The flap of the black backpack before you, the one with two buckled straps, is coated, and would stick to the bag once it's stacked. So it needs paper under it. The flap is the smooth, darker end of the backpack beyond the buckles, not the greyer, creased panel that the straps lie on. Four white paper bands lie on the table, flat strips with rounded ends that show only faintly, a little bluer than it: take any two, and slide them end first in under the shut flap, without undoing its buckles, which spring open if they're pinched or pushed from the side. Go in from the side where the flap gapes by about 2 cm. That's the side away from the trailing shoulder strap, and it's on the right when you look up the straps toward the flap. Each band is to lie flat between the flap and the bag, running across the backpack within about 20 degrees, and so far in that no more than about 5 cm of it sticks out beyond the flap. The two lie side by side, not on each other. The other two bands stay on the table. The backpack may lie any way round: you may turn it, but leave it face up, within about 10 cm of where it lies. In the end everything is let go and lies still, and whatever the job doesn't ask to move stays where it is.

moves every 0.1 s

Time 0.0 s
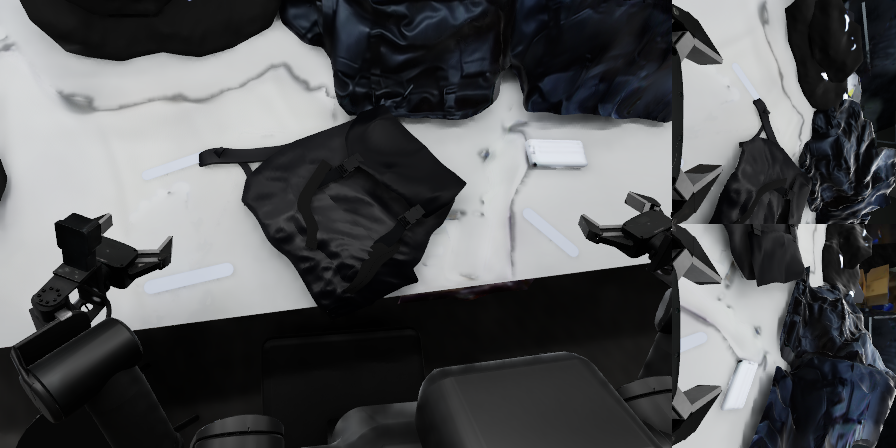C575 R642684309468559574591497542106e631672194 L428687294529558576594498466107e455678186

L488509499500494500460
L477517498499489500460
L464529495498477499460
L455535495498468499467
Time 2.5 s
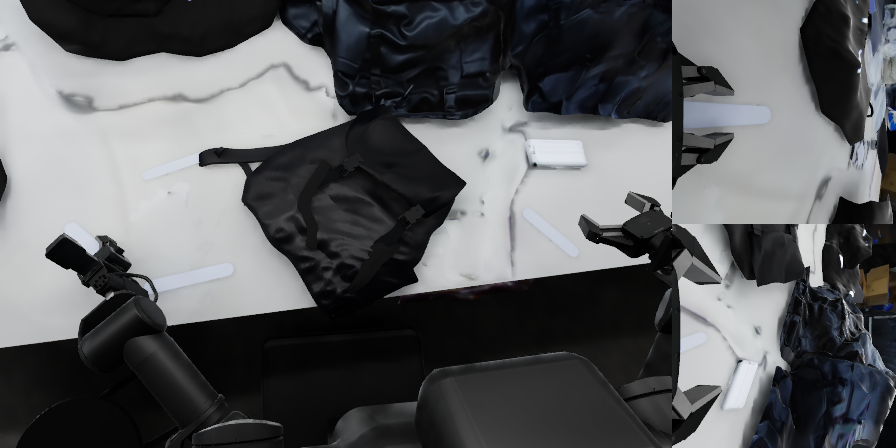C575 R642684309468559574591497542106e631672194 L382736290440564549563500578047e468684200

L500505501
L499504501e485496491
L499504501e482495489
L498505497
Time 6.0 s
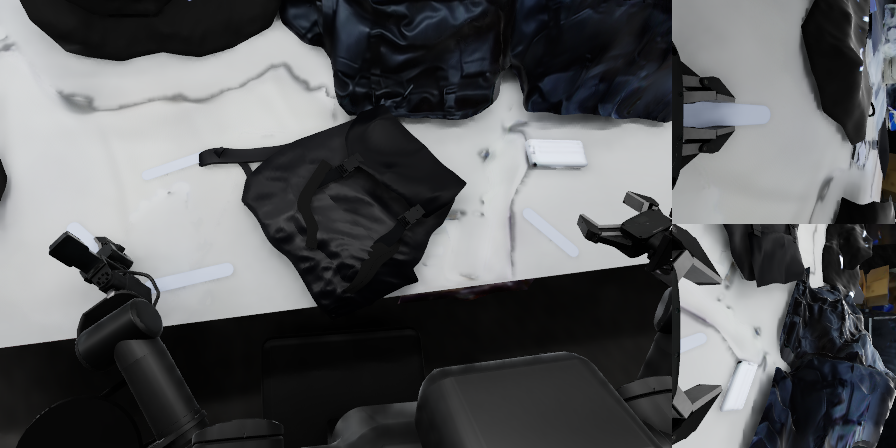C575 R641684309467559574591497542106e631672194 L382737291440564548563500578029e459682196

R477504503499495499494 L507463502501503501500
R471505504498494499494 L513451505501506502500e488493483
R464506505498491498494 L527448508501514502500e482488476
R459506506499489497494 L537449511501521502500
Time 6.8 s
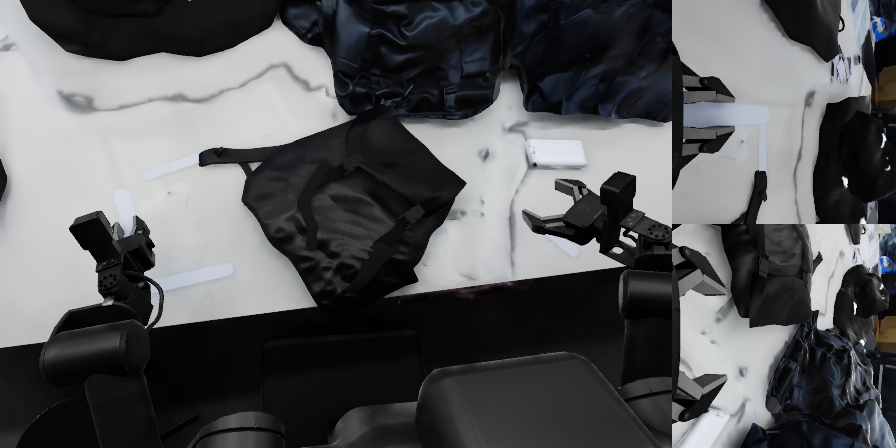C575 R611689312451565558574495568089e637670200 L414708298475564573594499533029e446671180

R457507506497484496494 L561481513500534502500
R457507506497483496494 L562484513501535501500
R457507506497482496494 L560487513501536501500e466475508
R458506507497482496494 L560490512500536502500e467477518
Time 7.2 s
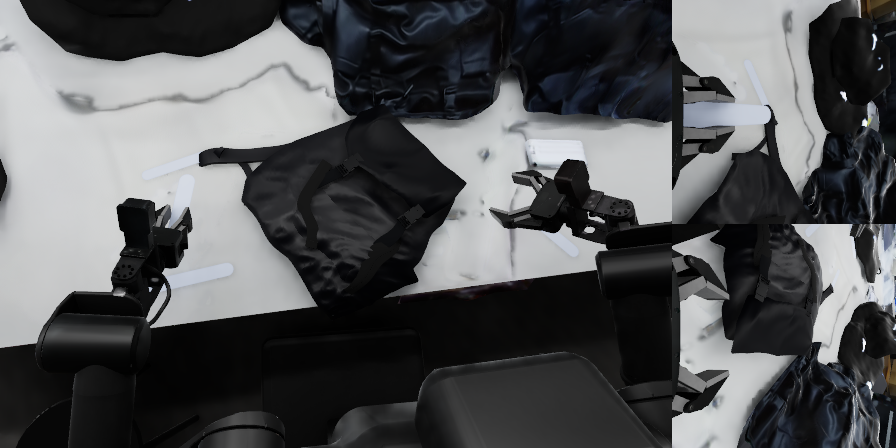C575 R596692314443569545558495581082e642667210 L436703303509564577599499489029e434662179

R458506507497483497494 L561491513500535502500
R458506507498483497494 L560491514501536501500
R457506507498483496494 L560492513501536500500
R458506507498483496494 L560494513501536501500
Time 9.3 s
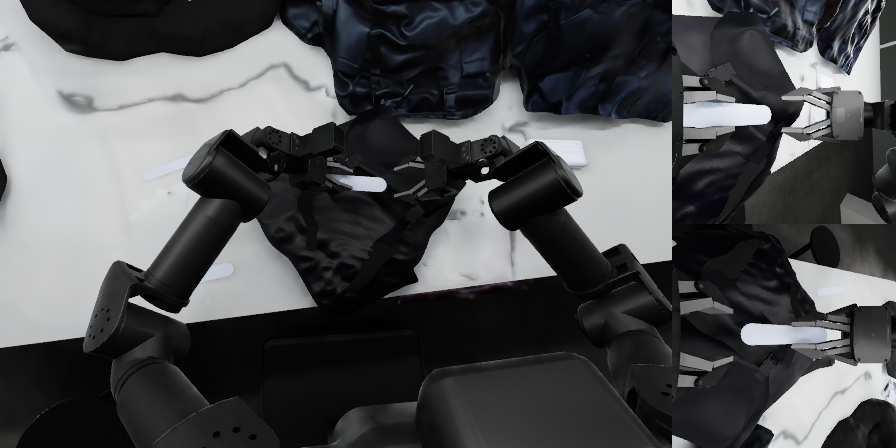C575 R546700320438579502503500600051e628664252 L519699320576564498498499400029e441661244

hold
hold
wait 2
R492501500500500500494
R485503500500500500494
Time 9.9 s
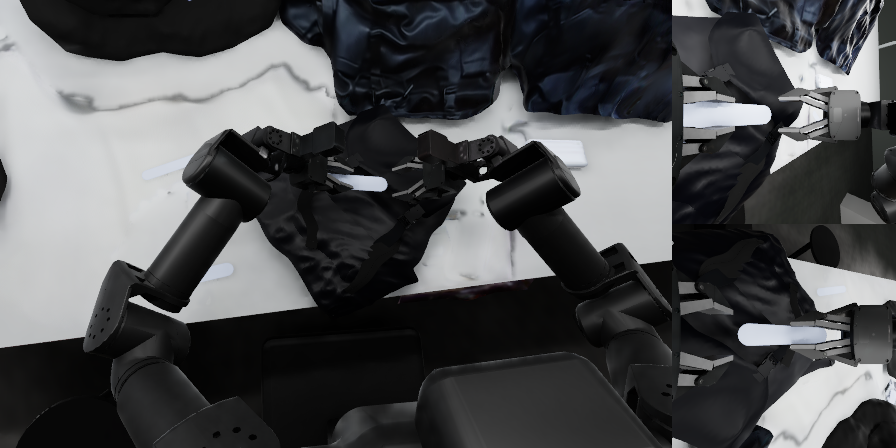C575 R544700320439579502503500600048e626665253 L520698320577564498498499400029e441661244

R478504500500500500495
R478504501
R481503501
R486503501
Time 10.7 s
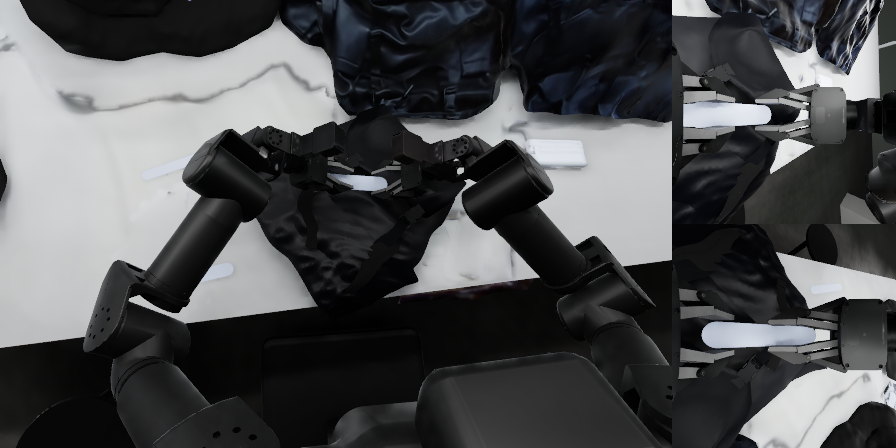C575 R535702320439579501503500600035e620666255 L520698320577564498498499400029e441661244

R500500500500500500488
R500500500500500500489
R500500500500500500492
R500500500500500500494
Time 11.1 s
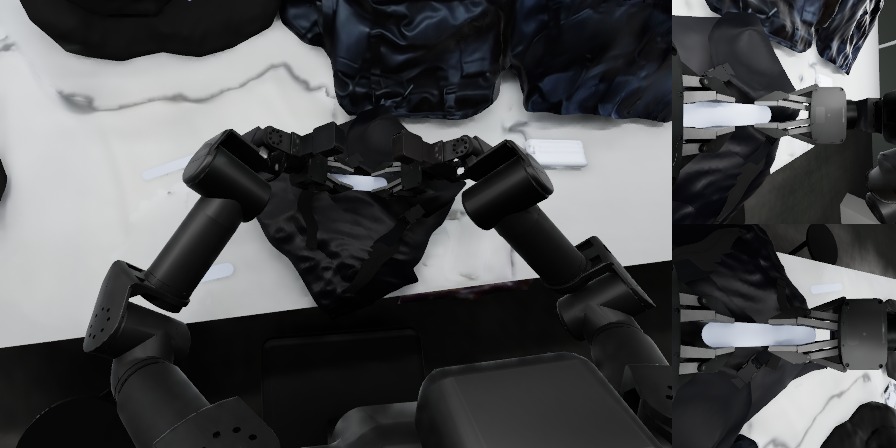C575 R535702320439579502503500600029e620666255 L520698320577564498498499400029e441661244

R500500500500500500494
R500500500500500500504
hold
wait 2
L499500500500500500518
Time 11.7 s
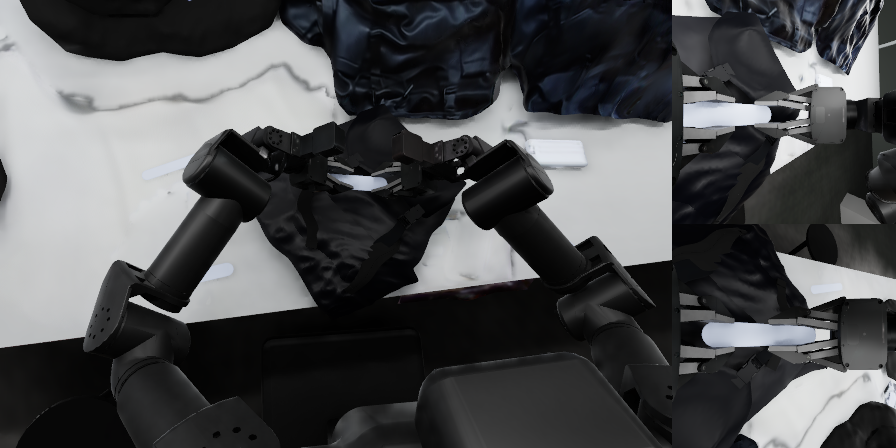C575 R535702320439579502503500600029e620666255 L520698320577564498498499400031e441661244

L499500500500500500518
L500500500500500500513
hold
hold
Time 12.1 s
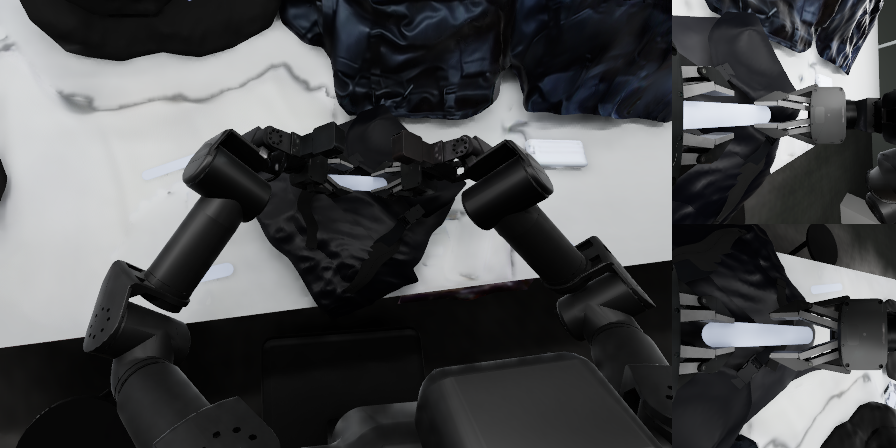C575 R535702320439579501503500600029e620666255 L520698320577564498498499400046e441661244

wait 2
L499497500
L499494500
R512500494 L487495493
R524500488 L473498486501498501500
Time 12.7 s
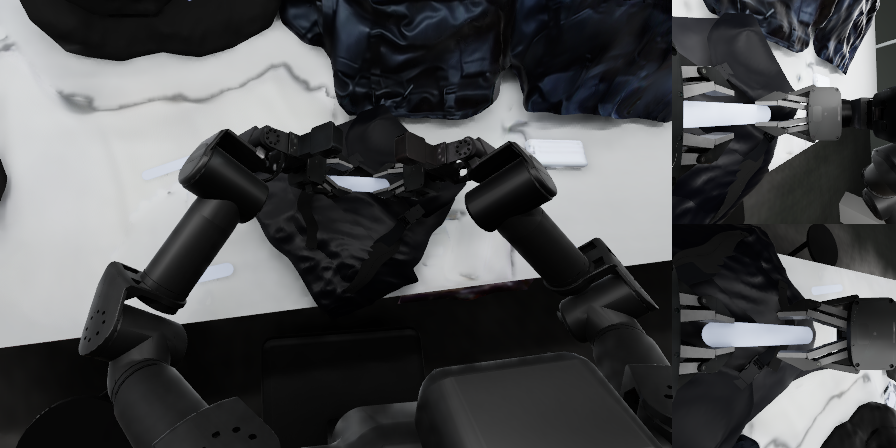C575 R537702319439579502503500600029e623666253 L517696319577564498498500400046e438660242

R543502479500502500500 L452504476500496502500
R555502473500503501500 L441507468499495502500
R562504470501509501500 L433512466499494503500
R563505470501515502500 L434515464500494503500
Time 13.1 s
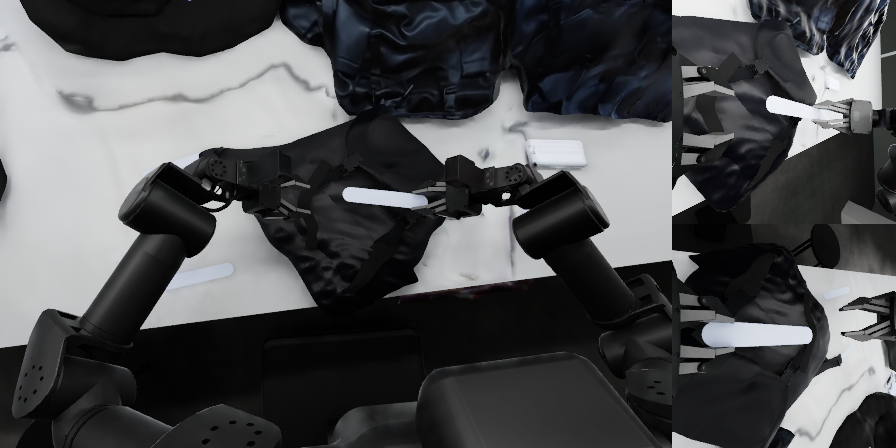C575 R556702311438578506509499600029e637665239 L498698308576565503504500400046e425656228

R562507467501519503500 L435520464499493503500e469476448
R563508467501521503500 L435523464498492503500e474472452
R563510466500522504500 L437526464498492503500
R564512466500523504500 L435529464498493504500
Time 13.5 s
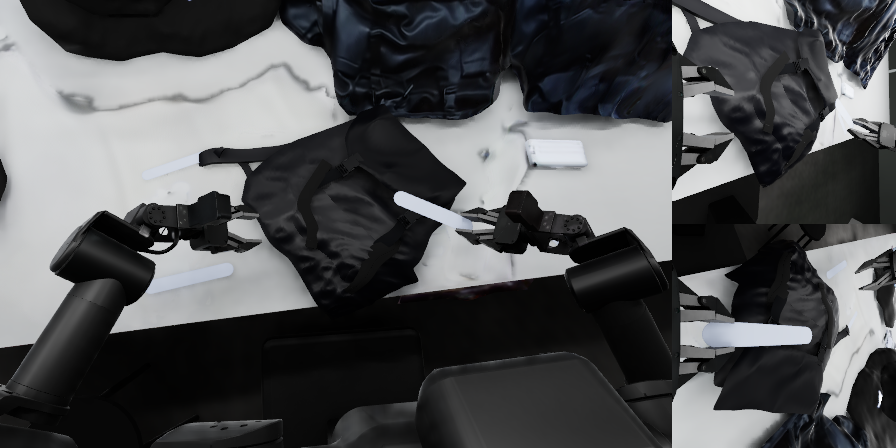C575 R580704300438574526536498593029e646663208 L474705295574566511514501401046e414644209

R563515466500523503500 L437534464498493504500
R563518466500522503500 L438537465498493504500
R559524469501519503500 L441540465497494503500e501499481
R557531471500516502500 L443541467498495503500e507516482
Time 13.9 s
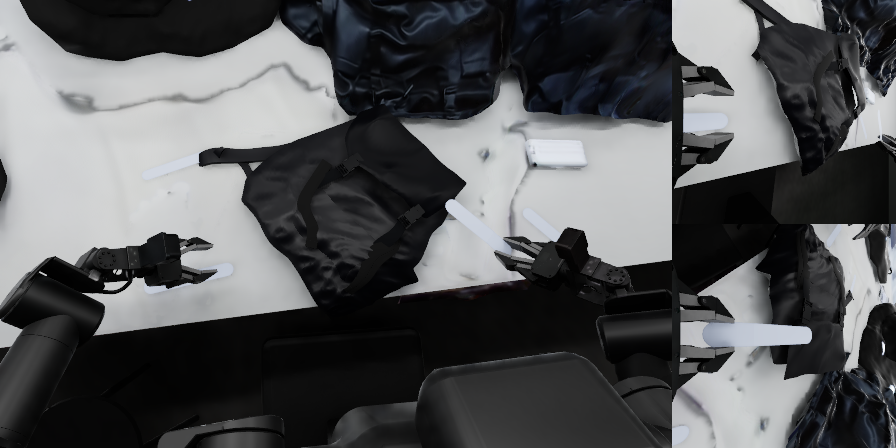C575 R607711287445570546564499577029e638660179 L448720280570570517523501403046e411637200

R539536480499510501500 L456540474499496501500
R523539490499505500500 L466538480
R507531498 L481529491
R500522502 L490522497
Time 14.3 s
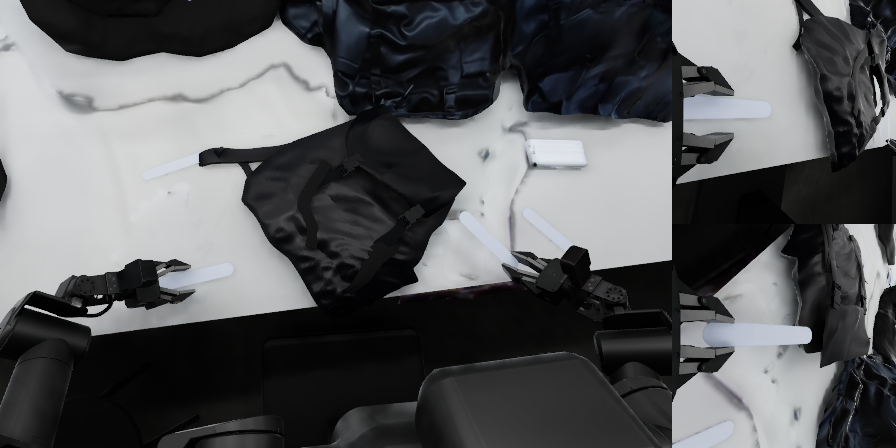C575 R615724284448570549569500573029e634660175 L436733273569570518525500403046e416647198

R498510503 L496510500
R499503501 L499504500
hold
hold
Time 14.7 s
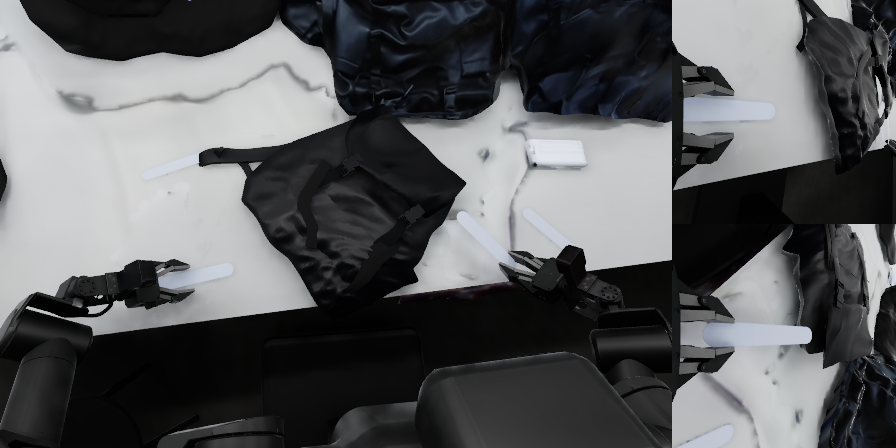C575 R615726285448570549569500573029e634661176 L435735273569570518525500403046e417649199

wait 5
L500501501
L499503502499501500500
L499504503
L500502503
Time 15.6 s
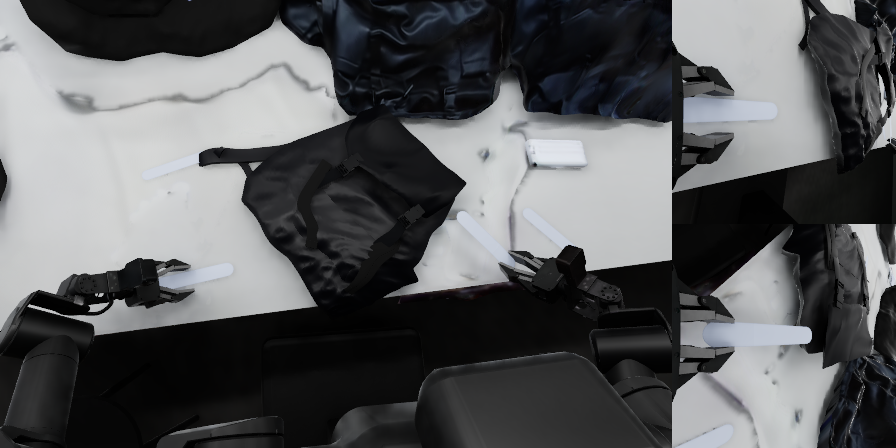C575 R615726285448570549569500573029e634661176 L435736273569570517524499403046e418651200

L500503501
L500504500
L500504500
L500504501
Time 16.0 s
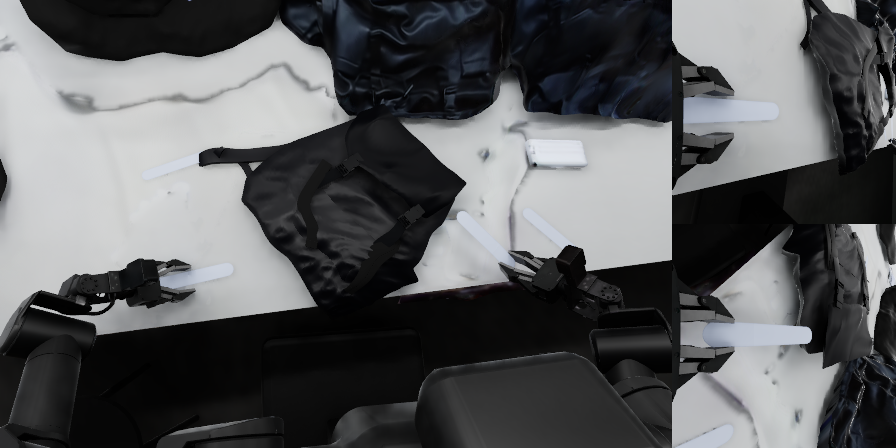C575 R615726285448570549569500573029e634661176 L435737273569570517524499403046e419652201

L500505501
L500504500
L500504500
L500500500
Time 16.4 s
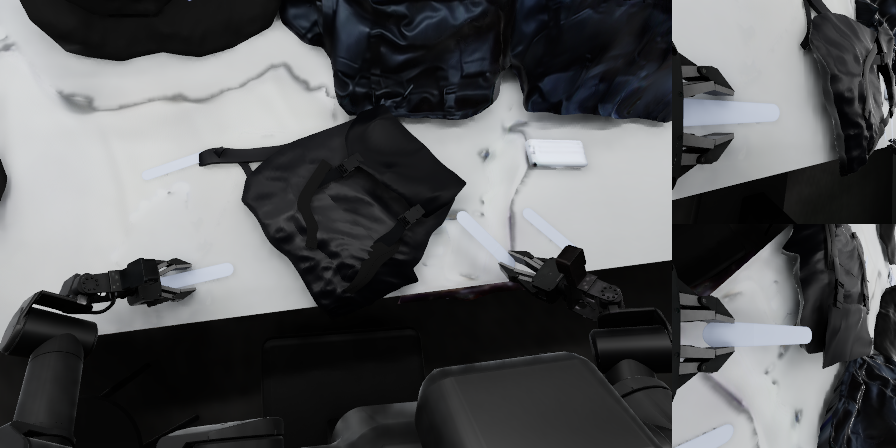C575 R615726285448570549569500573029e634661176 L435738274569570517524500403047e419653201

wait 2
L498500499
L498501499
L498501500
hold
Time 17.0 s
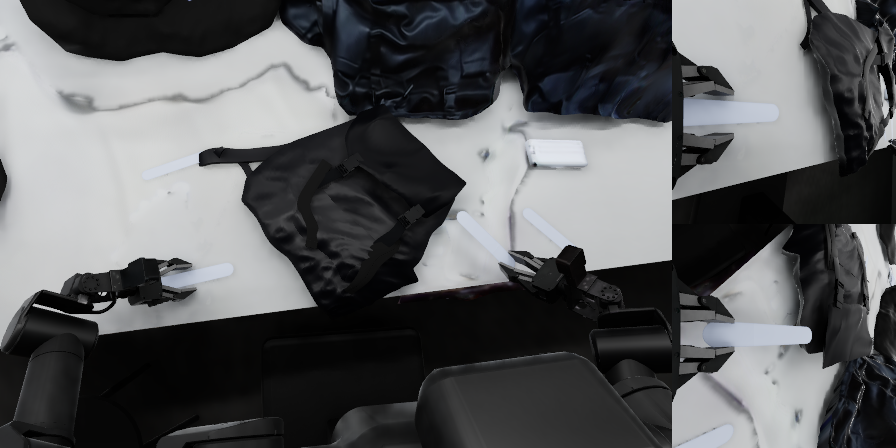C575 R615726285448570549569500573029e634661176 L436738274569570517525499403047e419653201

hold
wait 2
R497501503498500498500 L500501499500500500495
R493501506496500496500 L500501499500500500495
R487498514498499498500 L500501499500500500490
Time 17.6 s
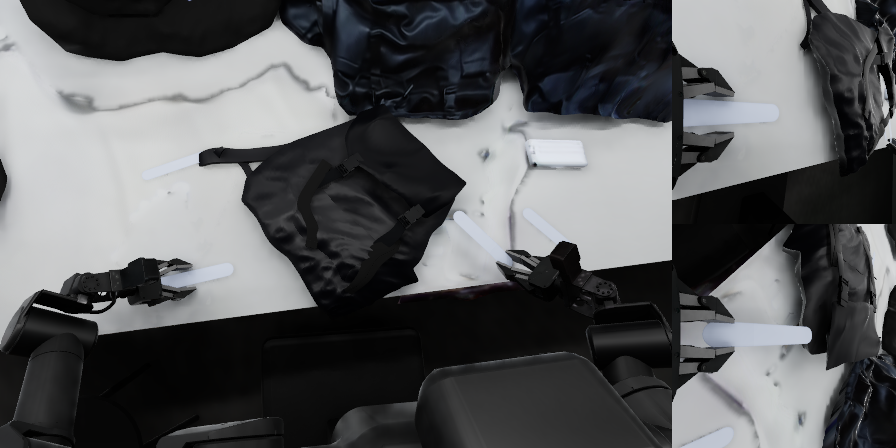C575 R613726286450573547569500572029e634662178 L436738274569570517524500403043e419653202

R483498518 L500501499500500500490
R479499522 L500502499500500500490
R475499526 L499502499500500500490
R473498529 L499502499499500500490
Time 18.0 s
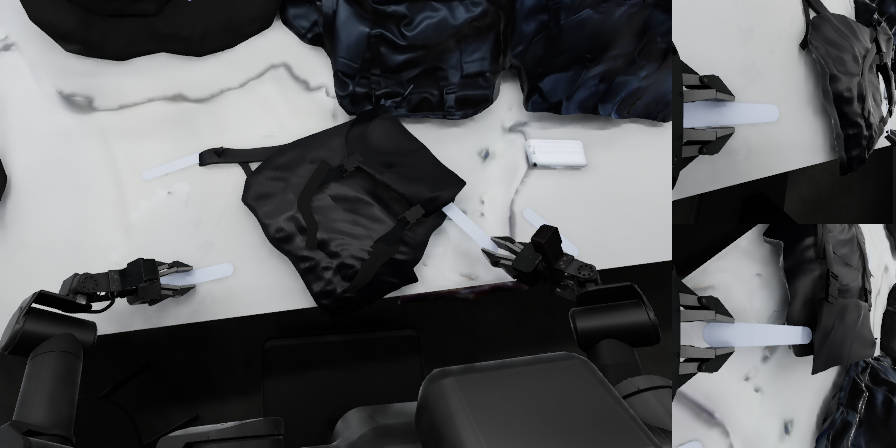C575 R604727294450573547569500573029e634667185 L435738274569570517524500403031e419653202

R472498528 L501502499499499500490
R473498528 L501503500500499500492
R473498528499500499500 L501503499500500500495
R473498528 L501503498499500500495
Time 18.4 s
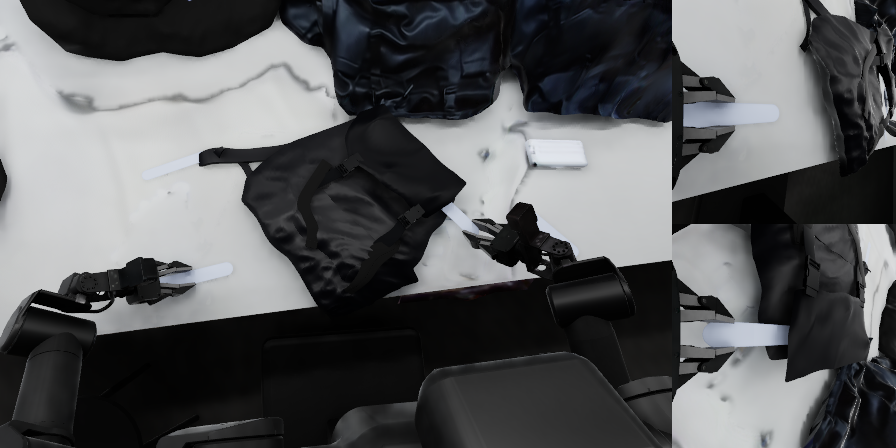C575 R594726304451574546569500572029e631672196 L435738275569570517524500403029e419653202

R472498528 L502503498499500500505
R476499525500500499500 L502503498
R479499522 L502503498
R484499517 L502503498
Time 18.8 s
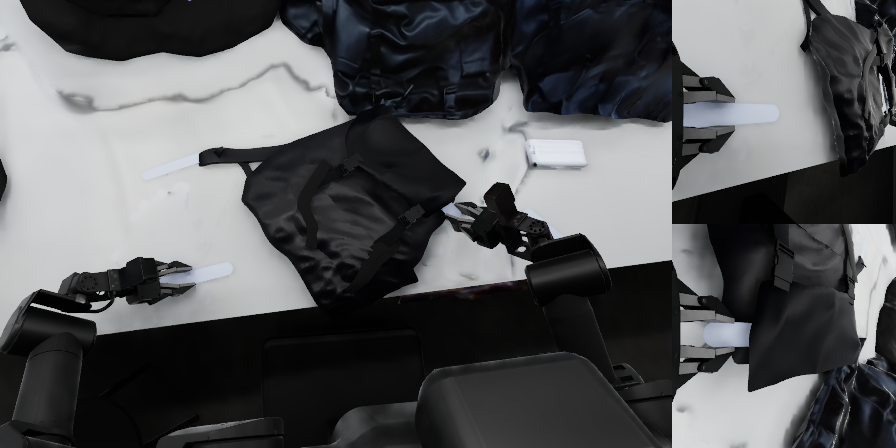C575 R584726313452574546569499573029e628676207 L435738275569570517524500403029e419653202

R489500512499500500500 L502503498
R495500506 L502503498
R498500503 L502503498
L502503498
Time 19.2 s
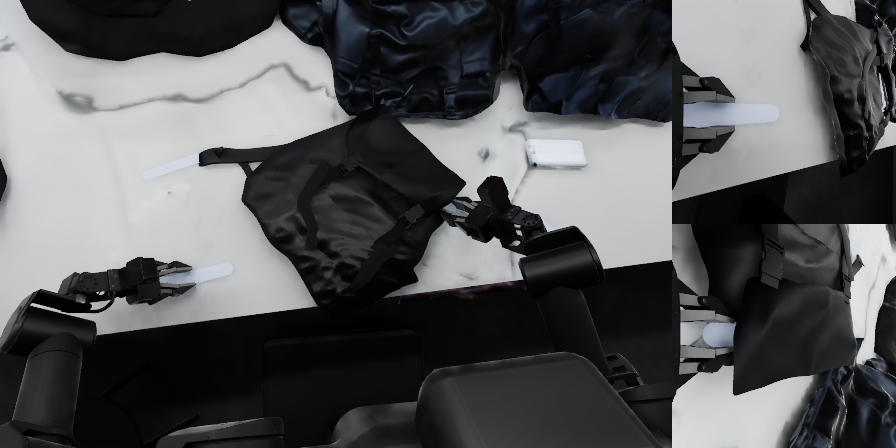C575 R582726316452575546569500573029e626677210 L435738275569570517524500403029e419653202

L502503498
L502503498
L502503498
L502503498
L502503498
R500500500500500500514 L503492498500500500507
R500500500500500500511 L503482499
R500500500500500500508 L507464502
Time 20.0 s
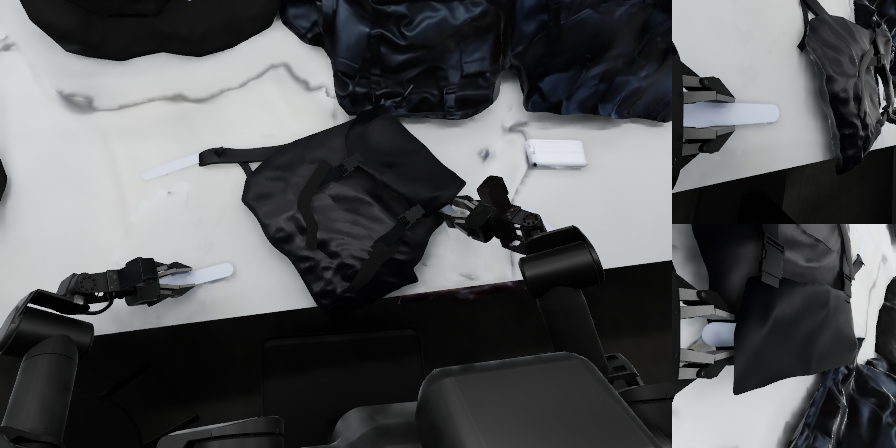C575 R582726316452575546569500572039e626677210 L436733274569570518525499403029e416648200

L511453506500502499500
R504496496 L524449511500505500500
R508491492 L533451515501505500500
R511481488 L544456519501506499500e491475508
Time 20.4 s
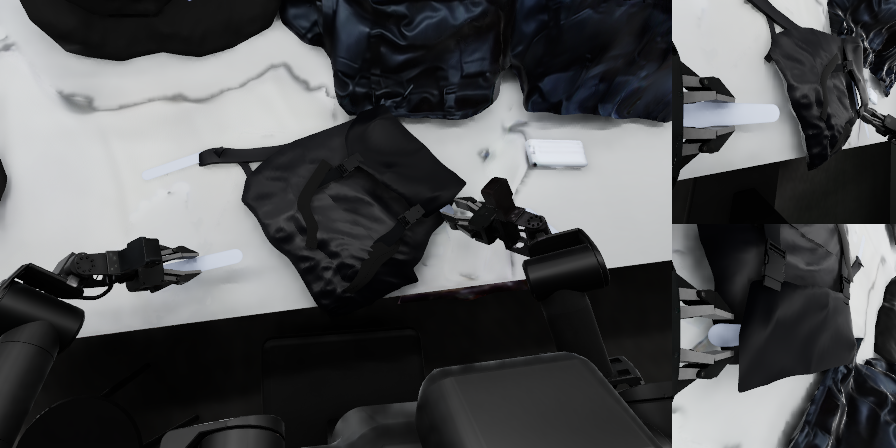C575 R584724314452575546569500572039e628676209 L445715280569571515522499402029e409632201

R512473487 L549464521500506500500e497492510
R502464492500494499512 L554469527501506499500
R492458497500489499512 L556472530502507499500
R479460506501483499508 L559477532503507498500
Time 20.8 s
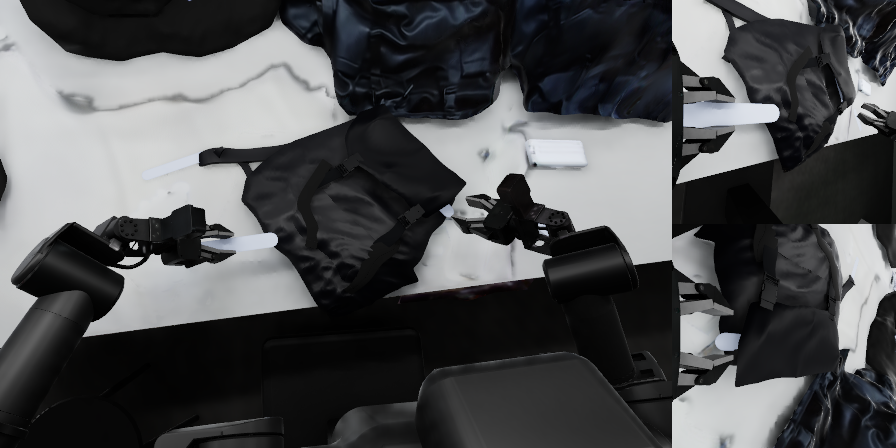C575 R583710310448576539561501579049e634673212 L464706289569572508514498401029e411635207

R469467510501479498500 L562479533503506497500
R465476512501478498500 L563482534503506498500
R463481513500477498500 L562483533503506498500
R462488513500477498500 L563485532502506498500
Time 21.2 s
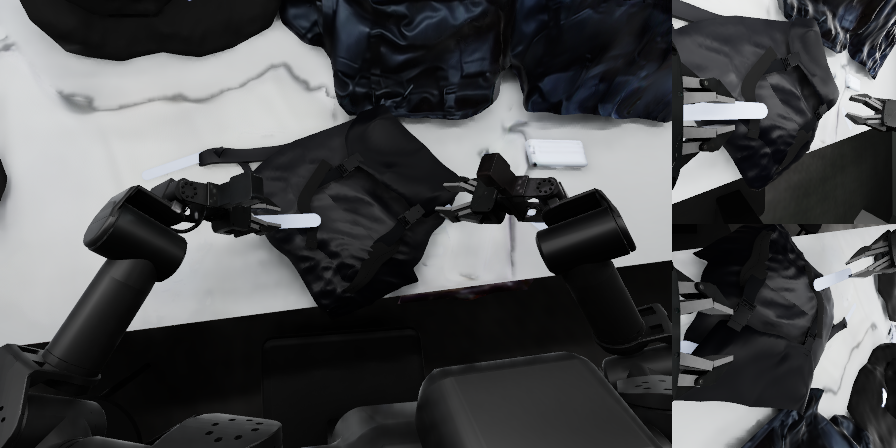C575 R568701314439577521533501594050e638668230 L486701302570572504507499400027e420652219

R462490514501478497500 L562488532502506498507e538532544
R466495512500482498500 L561490531502506498500e541527544
R469496512500485498500 L559492530501505498507
R500500500500500500500 L500500500500500500500
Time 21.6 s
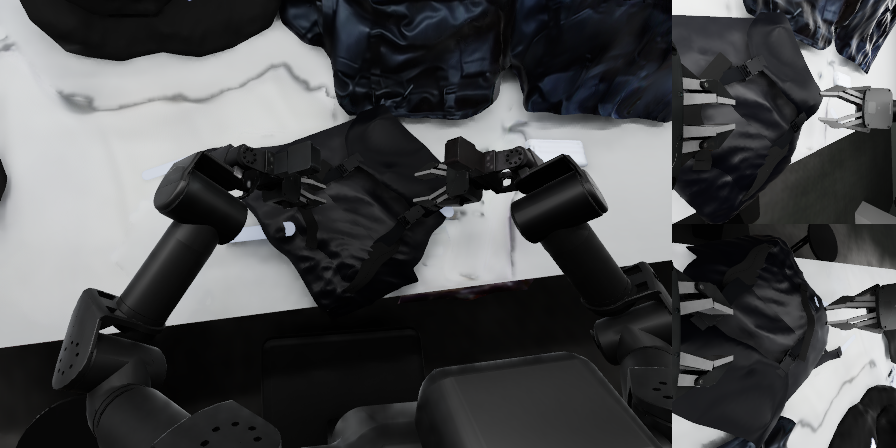C575 R556700317438578507512500599050e634664245 L506700312571571500501500400024e433661234

R500500500500500500500 L500500500500500500507
R499503499 L501502504
R494499502 L517494504501502498500
L503496502
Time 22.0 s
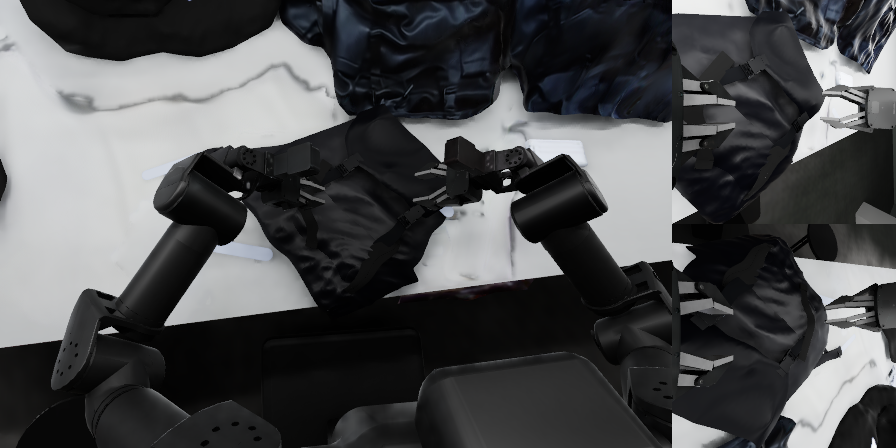C575 R556700317438579506511501599050e634664245 L505701312570572500501499400022e433661234

L502497501
L502497501
L491497496501501499527
L480497492500502499527
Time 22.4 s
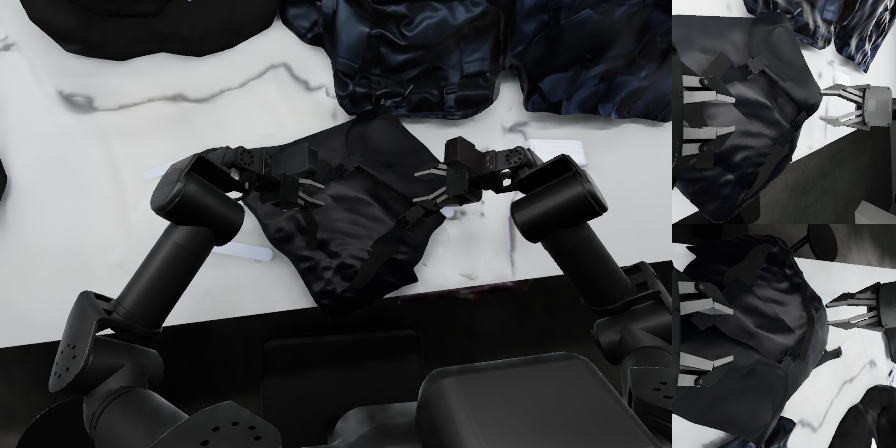C575 R556700317438579506511501599050e634664245 L503700311570571500500500400036e431660232

L460505484500503500519
L448511479500504500505
L441522476499504501500
L442527477500505500500
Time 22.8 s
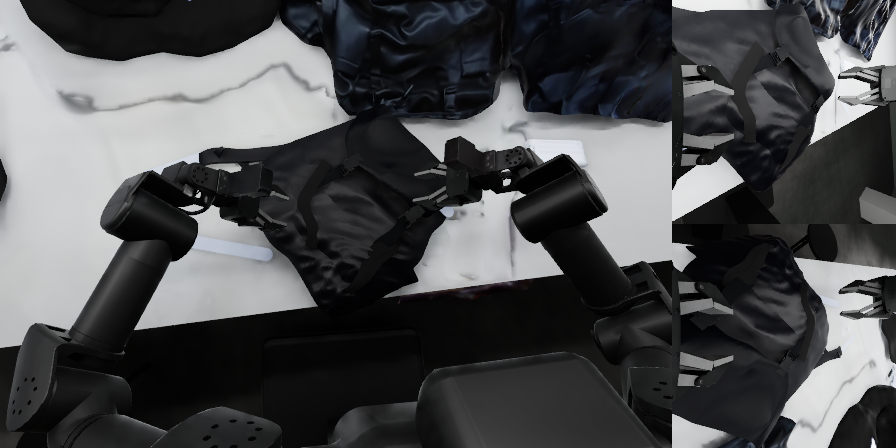C575 R556700317438579506511501599050e634664245 L485705303571570495493501400048e424655224

L445534477499505500500
L447538478499504500500
L453542481499504500500e507511494
L457544483499503500500e513516502
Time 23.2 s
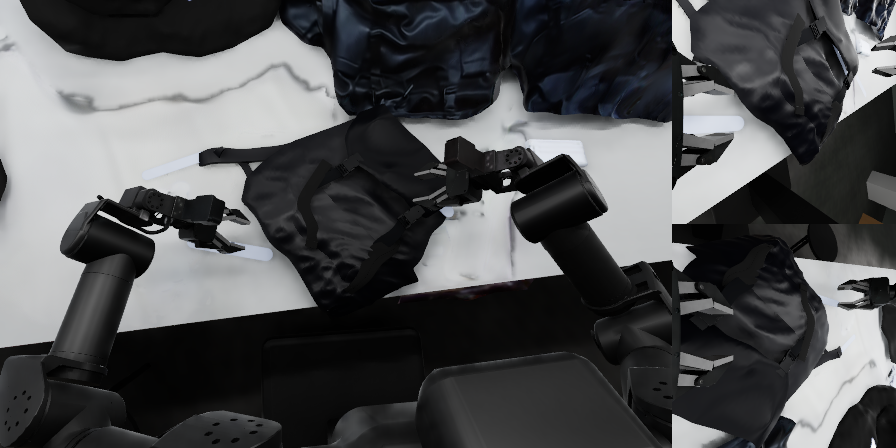C575 R556700317438579506511501599050e634664245 L464720294570571490485501401048e423656220

L473540489500501499500
L480536492
L491526497
L497519499
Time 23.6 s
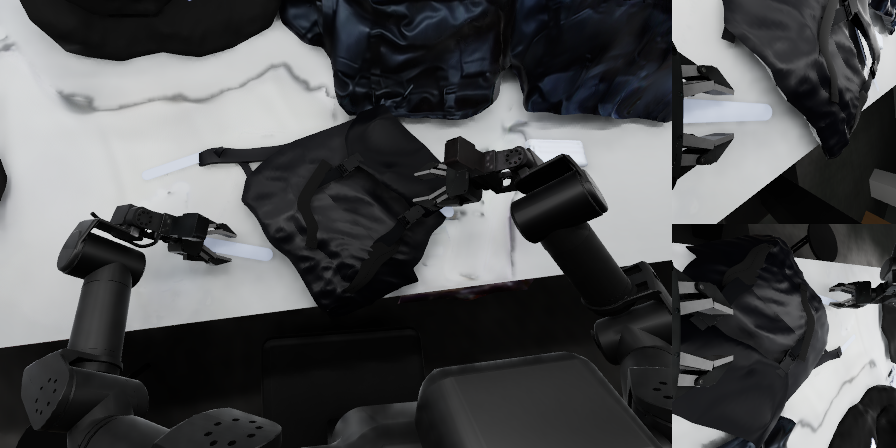C575 R556700317438579506511501599050e634664245 L457733290570571489484501401048e428661223

L501508501
L501502501
hold
hold
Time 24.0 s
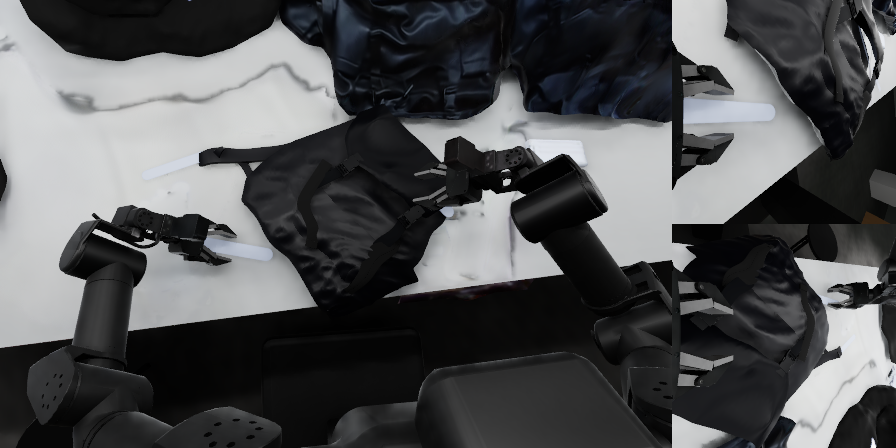C575 R556700317438579506511501599050e634664245 L457735291570570490485501401048e429662224

hold
hold
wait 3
L501502501499501500500
L501504501
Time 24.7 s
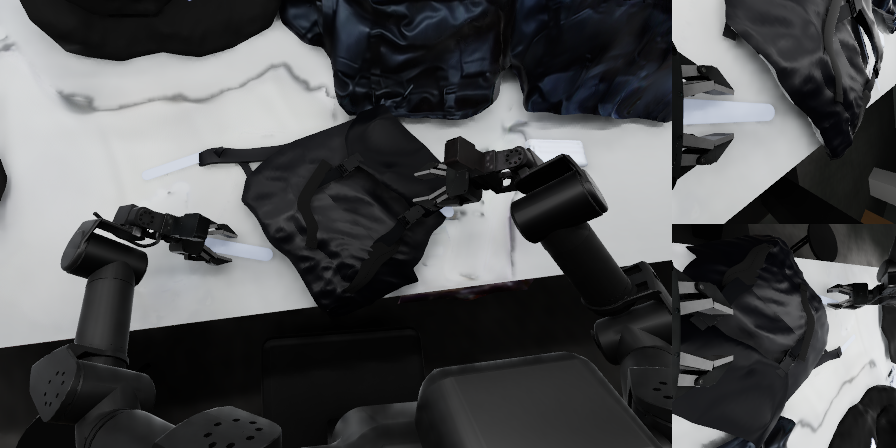C575 R556700317438579506511501599050e634664245 L458735291570570489484500401048e430662225

L501504502499501500500
L499504501
L500504501
L500504500
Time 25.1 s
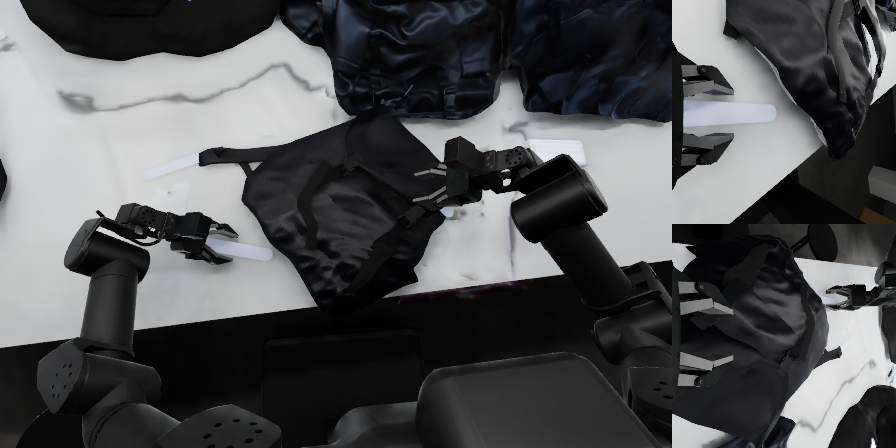C575 R556700317438579506511501599050e634664245 L458736291570570487483499401048e431663227

L500505500
L500505501
L500504501
L500504501
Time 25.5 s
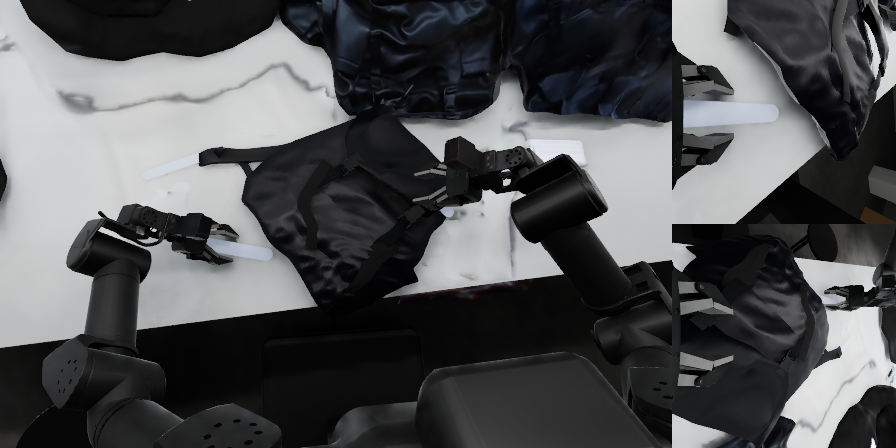C575 R556700317438579506511501599050e634664245 L458738291570570487483499401048e433663229

L500505500
L500500500
L500500500500500500500
hold
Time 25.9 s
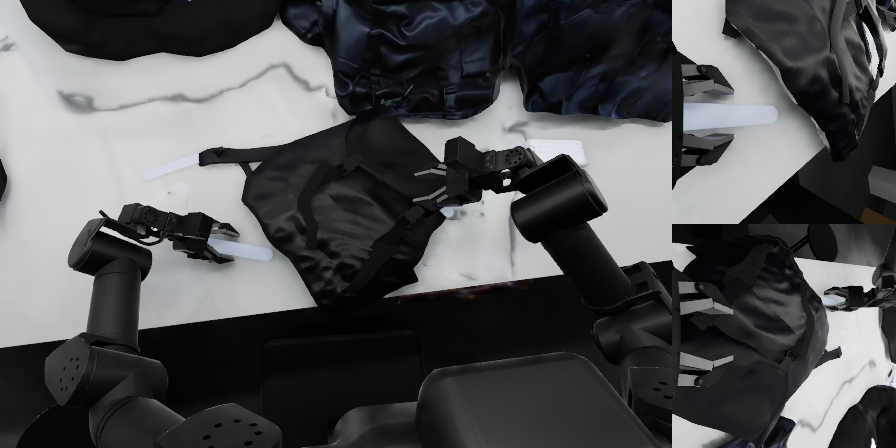C575 R556700317438579506511501599050e634664245 L458738292571570488483500401049e433663229

L498500500
L499501500
hold
hold
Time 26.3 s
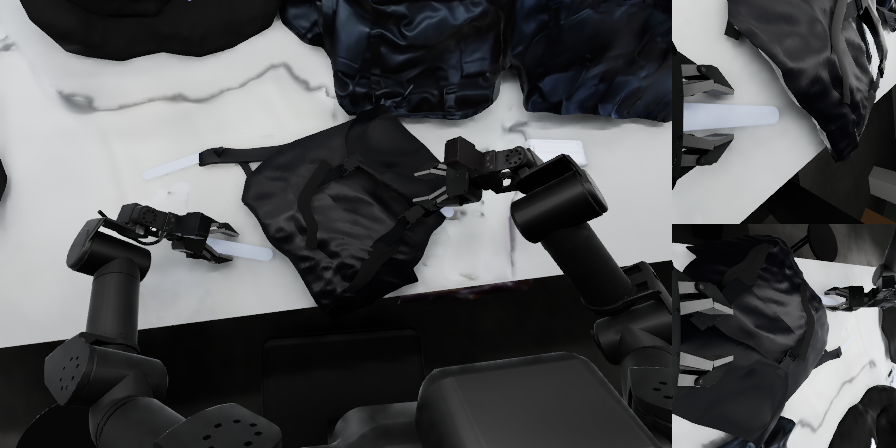C575 R556700317438579506511501599050e634664245 L458738292571570488483500401049e433663229

hold
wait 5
L500501499499500500495
L500501499498500500495
L500501500499500500490
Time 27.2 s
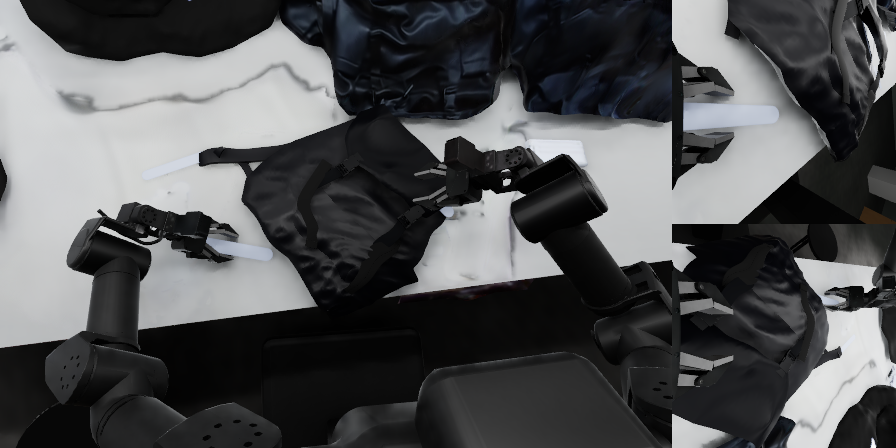C575 R556700317438579506511501599050e634664245 L457738292571570487483499401044e433663230

L501501500499500500490
L501502498499500501490
L500502498499500501490
L499502497499500500490
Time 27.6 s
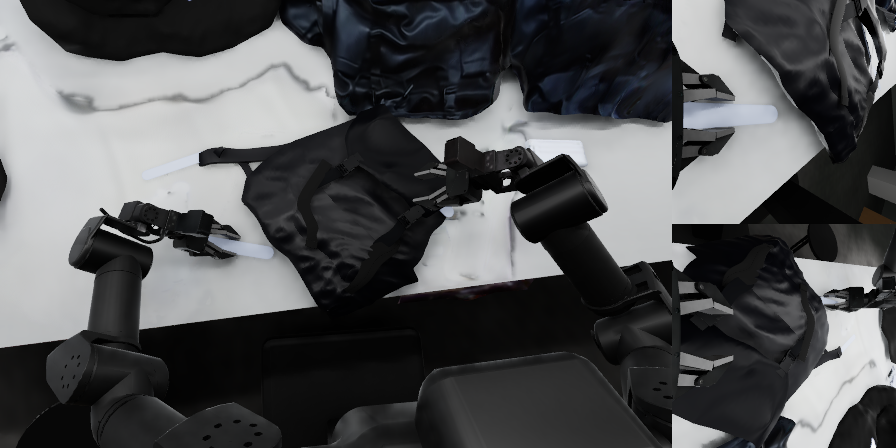C575 R556700317438579506511501599050e634664245 L458738293571569487483500401032e433663230

L497502497499500501490
L498503498499500501490
L498503498499500501492
L497503497499500501495
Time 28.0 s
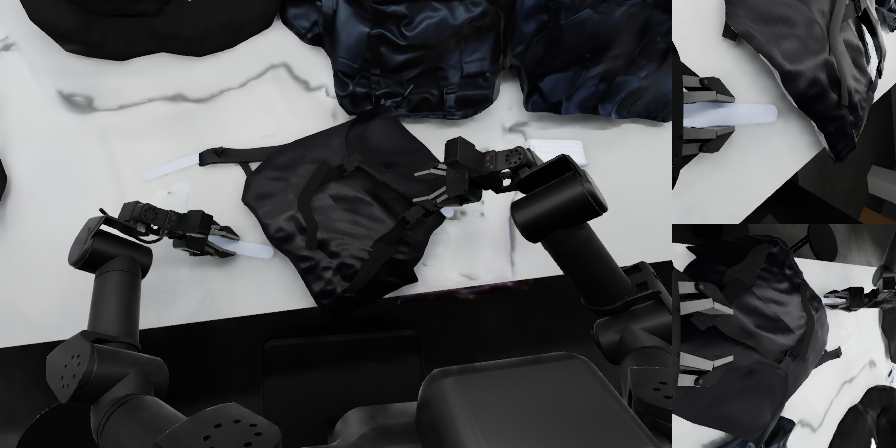C575 R556700317438579506511501599050e634664245 L458738293571569487483500401029e433663230

L498503497499500501495
L498503497499500501505
R499500500 L497493497499500501507
R498500501 L496483497
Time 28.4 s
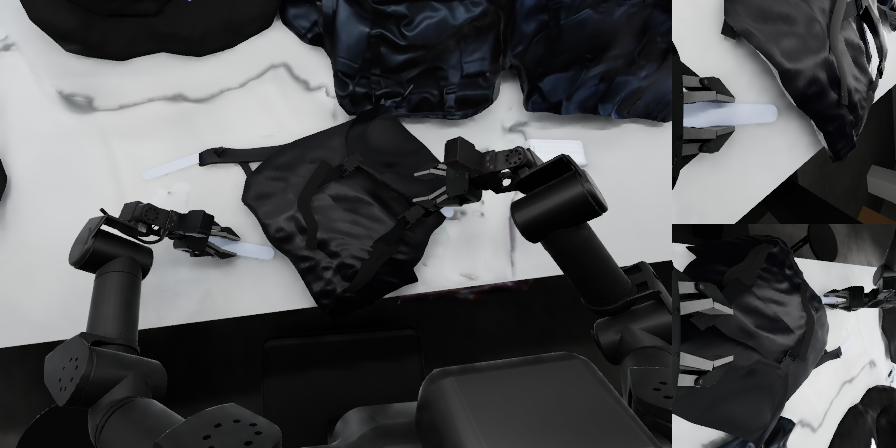C575 R556700317438579506511501599050e634664245 L459738292570570487483498401029e433663229

R497500501 L491465497
R496500501500499500500 L488454497501499500500
R496500502 L483446494
R495500502500498500500 L481442492501499501500
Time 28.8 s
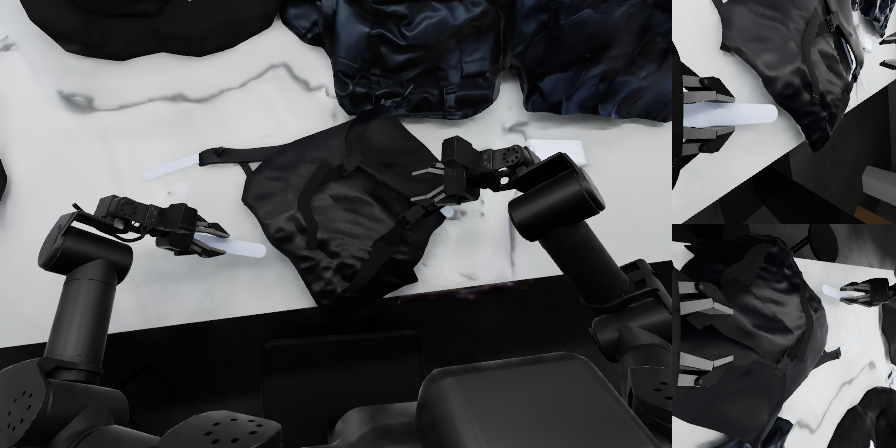C575 R555700318439579506510500600050e634664246 L454718290571569488485498401029e422654219

R494500502 L490440497501498501500
R494500502500498500500 L501441501501498501500
R493500502 L526458510501498501500
R494500502500498500500 L544473519
